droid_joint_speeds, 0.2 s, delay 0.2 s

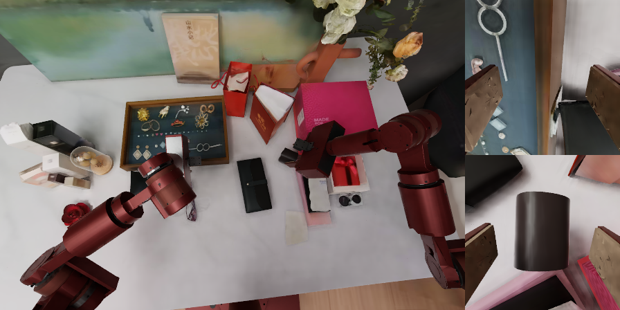R joints 148 -85 -114 -58 41 94 -41, 526 -140 88, 19 37 -91, 90 -44 0, 60. L joints 39 92 -31 -72 -26 93 30, 514 195 58, 31 2 -95, -95 -7 -31, 56. Camera 322 46 683, 33 0 -95, 0 -100 0

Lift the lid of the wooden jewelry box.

[-0.04, -0.06, 0.05, 0.11, -0.08, -0.09, -0.07, 0.24, 0.00, 0.00, 0.00, 0.00, -0.01, 0.01, 0.00, 0.33]
